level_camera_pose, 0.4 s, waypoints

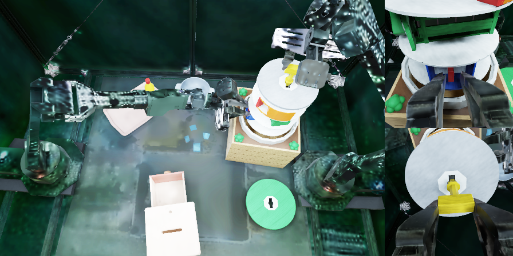R 242 505 378, 1 100 -1, -97 1 24, 43. L 172 710 377, 97 26 -4, -4 0 -100, 19. Camera 927, 0 91 41, 100 -1 0
R561626344501600499403501524043 L543677344597526496496500400019

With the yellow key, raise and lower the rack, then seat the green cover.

R561626344501600499403501524000 L531676346597525496496501400020
